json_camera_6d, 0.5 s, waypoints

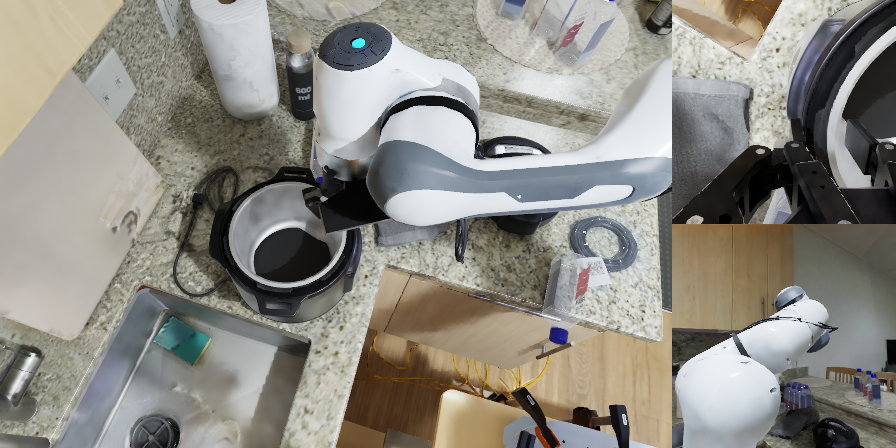R 20 -14 714, 3 46 89, -97 23 -9, 36. Camera 1014, 1 -45 -89
{"arm": {"position": [0.020, -0.014, 0.714], "rotation": [0.244, 0.856, -0.456, -0.969, 0.229, -0.090], "gripper": 0.036}}

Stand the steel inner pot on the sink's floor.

{"arm": {"position": [0.012, -0.003, 0.740], "rotation": [0.249, 0.864, -0.438, -0.969, 0.218, -0.120], "gripper": 0.037}}
